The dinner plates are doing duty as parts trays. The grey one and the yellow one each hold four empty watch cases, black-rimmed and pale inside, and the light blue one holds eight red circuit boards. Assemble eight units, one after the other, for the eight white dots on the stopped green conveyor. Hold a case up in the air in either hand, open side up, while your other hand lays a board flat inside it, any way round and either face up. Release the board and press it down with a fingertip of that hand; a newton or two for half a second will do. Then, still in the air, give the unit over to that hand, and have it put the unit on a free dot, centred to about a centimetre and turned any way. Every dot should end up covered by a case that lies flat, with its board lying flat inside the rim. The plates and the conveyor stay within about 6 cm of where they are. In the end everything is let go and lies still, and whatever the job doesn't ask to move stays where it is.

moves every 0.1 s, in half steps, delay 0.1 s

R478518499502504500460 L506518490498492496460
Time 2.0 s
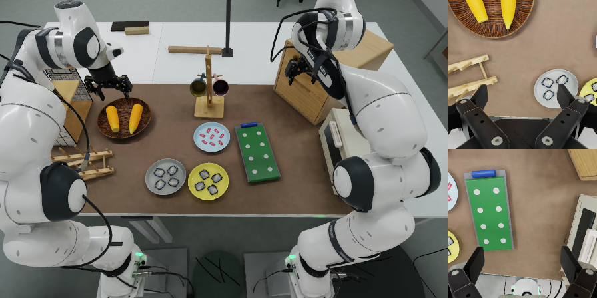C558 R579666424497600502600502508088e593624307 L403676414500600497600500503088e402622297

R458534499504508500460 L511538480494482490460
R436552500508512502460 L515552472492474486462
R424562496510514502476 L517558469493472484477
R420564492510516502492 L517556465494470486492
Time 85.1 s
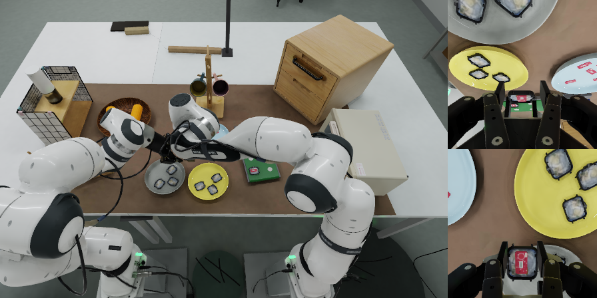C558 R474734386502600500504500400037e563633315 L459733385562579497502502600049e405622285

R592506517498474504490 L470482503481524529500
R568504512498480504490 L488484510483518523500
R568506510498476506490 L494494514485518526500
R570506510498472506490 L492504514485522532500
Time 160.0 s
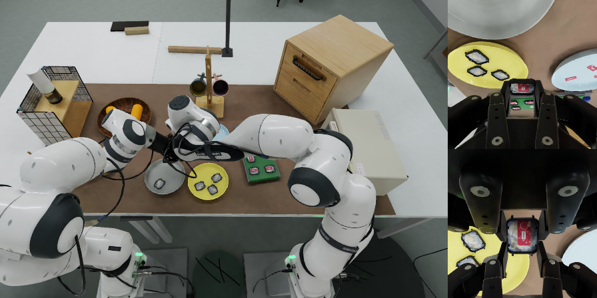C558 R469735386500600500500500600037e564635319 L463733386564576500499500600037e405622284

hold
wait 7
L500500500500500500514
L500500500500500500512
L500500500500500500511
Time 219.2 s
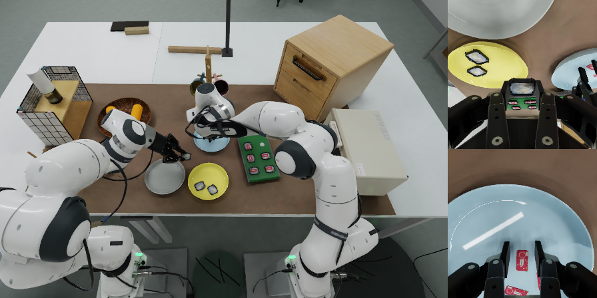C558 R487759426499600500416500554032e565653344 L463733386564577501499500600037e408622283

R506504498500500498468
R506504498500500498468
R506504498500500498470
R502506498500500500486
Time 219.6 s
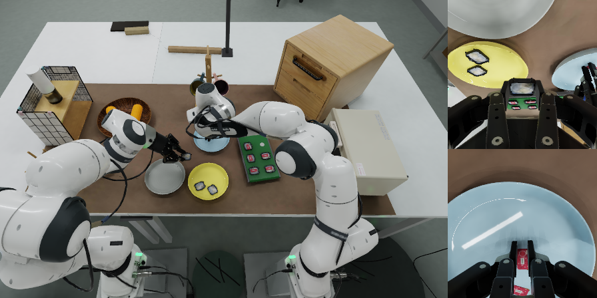C558 R487759426500600500416500554014e565653344 L463733385564577501499500600037e408622283

R500506498500500500488
R500506498498500500488
R500506498498500500488
R500506498
R500506498
R500506498
R500506498
R500506498
R500506498
R500488496498504500490
R500472496498510500490
R500454494498524500490
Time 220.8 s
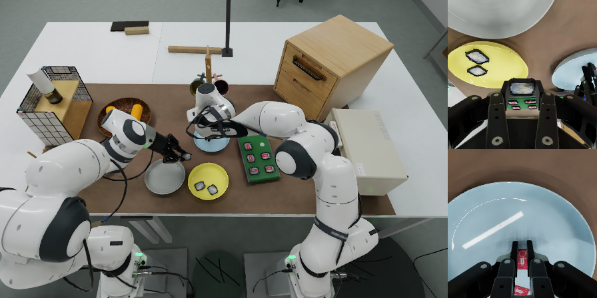C558 R487759426500600500416500554013e565652343 L463733385564577501499500600037e408622283

R500434492498538500490
R496418484498548500490
R491406476498552500490
R487404468496554502490
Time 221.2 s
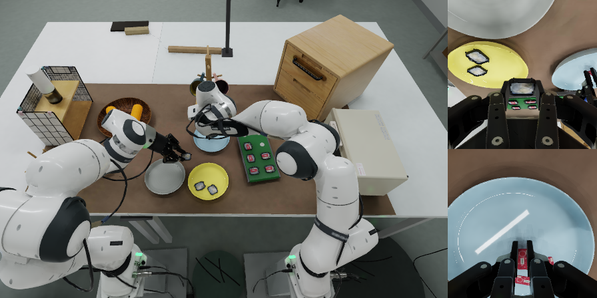C558 R488755427501600501427500568013e566651342 L463733385564577501499500600037e408622283

R487408462496556502490
R489414456496556502490
R489418452496556502490
R488422446496556502490
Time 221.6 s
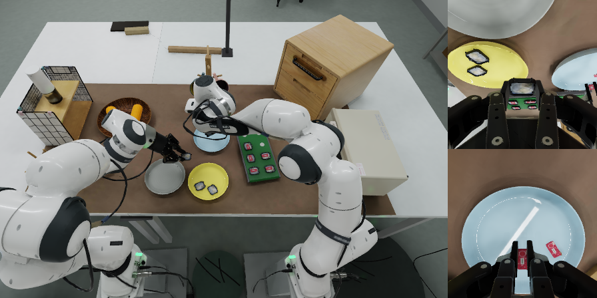C558 R487745424501600502448499586013e566646337 L463733385564577501499500600037e408622283

R488424442496556502490
R486426438496556502490
R486430436496554502490
R490442448496586504490
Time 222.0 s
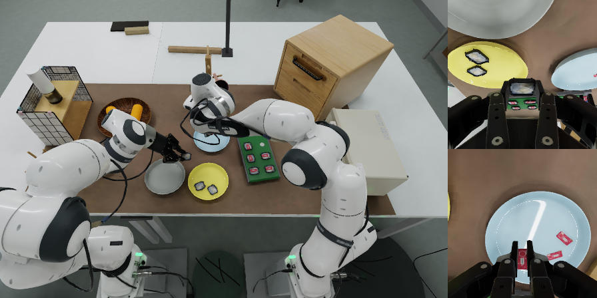C558 R486738418501600502474499597013e566641332 L463733386564577501499500600037e408622283

R493456462496616504490
R495468474496640504490
R495474480496652504490
R491476482496652504490
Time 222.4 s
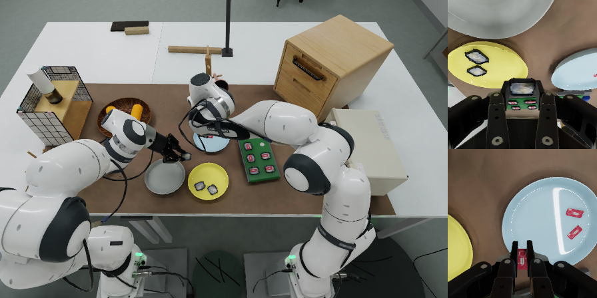C558 R486735415501600502540498592013e566639327 L463733386564577501499500600037e408622283

R489474482496612504490
R487472482496614504490
R487470482496626504490
R489470482496644504490
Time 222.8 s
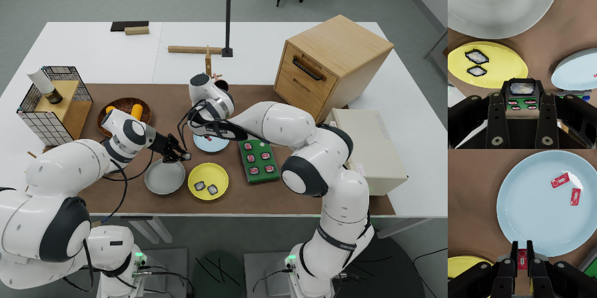C558 R487735415501600502583498556013e564639326 L463733386564577501499500600037e408622283

R487470482496652504490
R485470482494656504490
R483472481494658504490
R481472481494658504490
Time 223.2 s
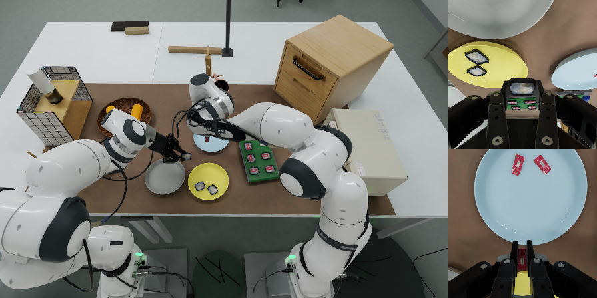C558 R487735414501600503596499473013e563638325 L463733386564577501499500600037e408622283

R475462467494628504490
R472452451494596504490
R468446437494572504490
R468442427494562504490
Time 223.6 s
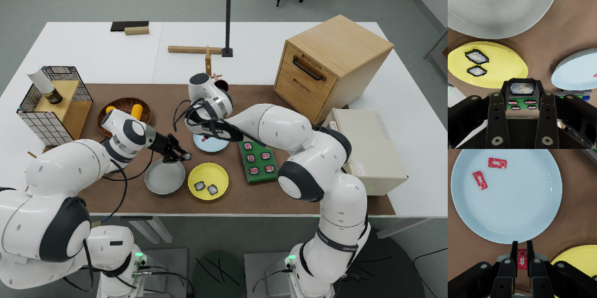C558 R486733412501600503565501424013e562637322 L463733386564577501499500600037e408622283

R470446421494558504490
R473452417494554504490
R473458415492554504490
R473462415492554504490
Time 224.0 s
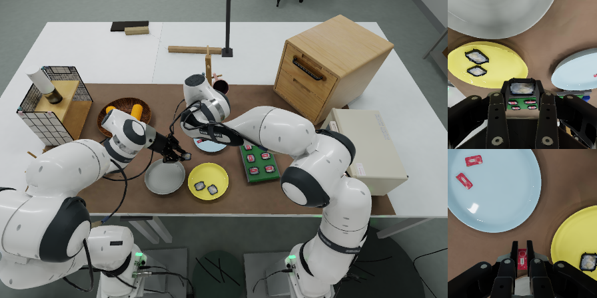C558 R483729405501600503543502410013e562635319 L463733386564577501499500600037e408622283

R471466415492554504490
R469470417494552502490
R472474433494536502490
R470478441494528504490
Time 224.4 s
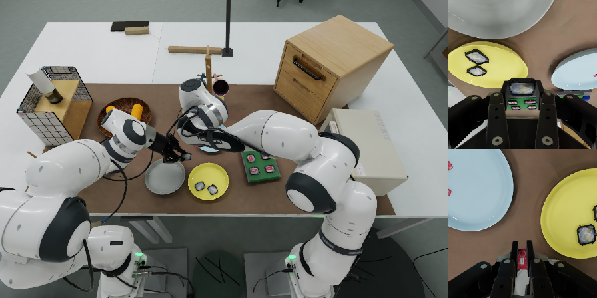C558 R480727396502600502517502402013e563633315 L463733386564577501499500600037e408622283

R470482449494524504490
R469484455494522504490
R467482457496518504490
R465484463496512506490
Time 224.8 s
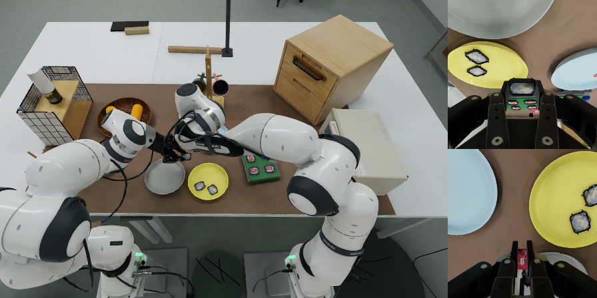C558 R478728392503600502504502400013e563632313 L463733386564577501499500600037e408622283

R465486467496506506490
R465488473496502506490
R465488475496500506490
R463490477496500506490
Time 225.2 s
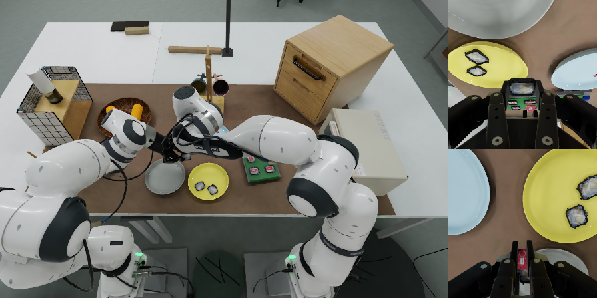C558 R476728389503600502500502400013e563632313 L463733386564577501499500600037e408622283

R465488479496500506490
R467488481496500506490
R469488483496500506490
R471488483496500506490
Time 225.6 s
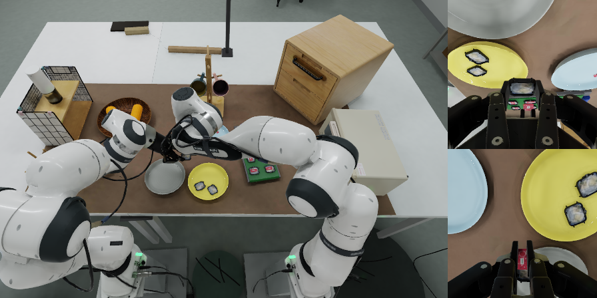C558 R476728389503600502500502400013e562632312 L463733386564577501499500600037e408622283

R471488483494498506490
R471486483494498506490
R474486487496498504490
R480488493
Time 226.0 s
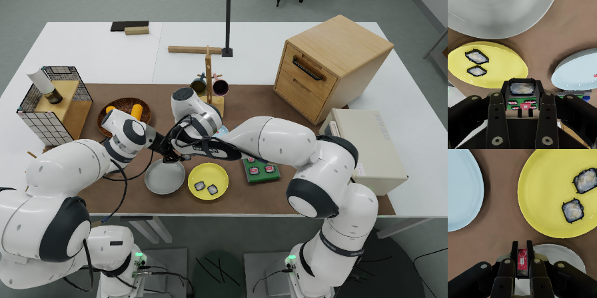C558 R474728387501600501499501400013e562632312 L463733386564577501499500600037e408622283

R488492498
R494496500
hold
hold
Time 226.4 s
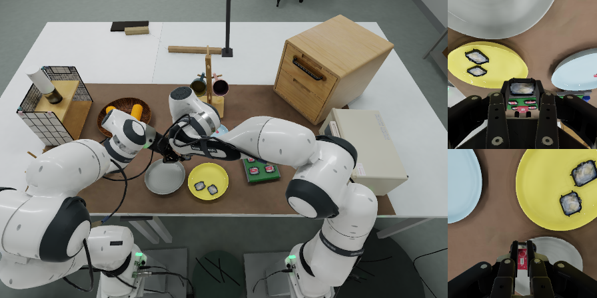C558 R471727386500600501500501400013e562633312 L463733386564577501499500600037e408622283

R504502500
R504500500
R504500500
hold
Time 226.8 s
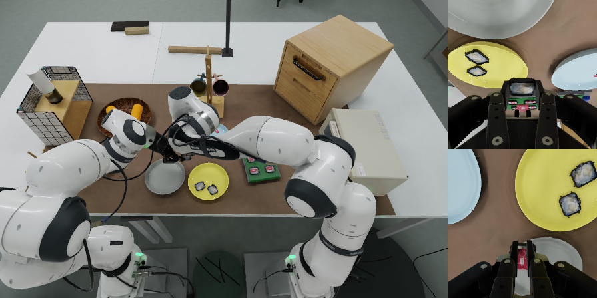C558 R472727386501600500500500400013e561633313 L463733386564577501499500600037e408622283

hold
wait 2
R496506498
R492510498
R488516498
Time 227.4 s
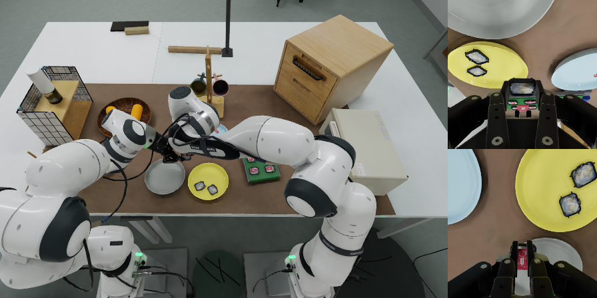C558 R472727386501600500500500400013e561633313 L463733386564577501499500600037e408622283

R486518498
R488522502
R488522504
R488520506
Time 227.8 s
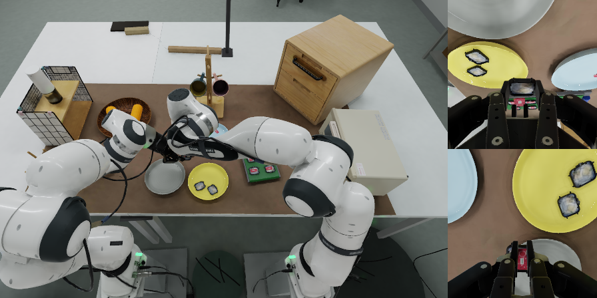C558 R471729385501600499501499400013e560634313 L463733386564577501499500600037e408622283

R488514506
R488510506
R488506508
R488504508
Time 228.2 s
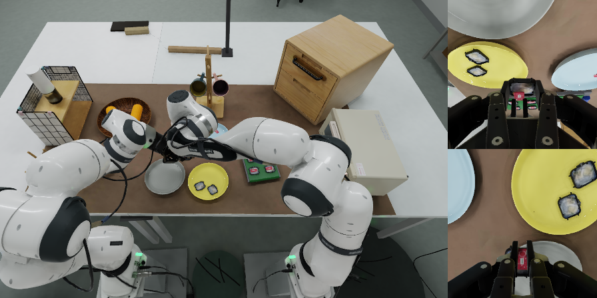C558 R471731385502600498501498400013e560634314 L463733386564577501499500600037e408622283

R488504508
R488504508
R492504506
R494504502
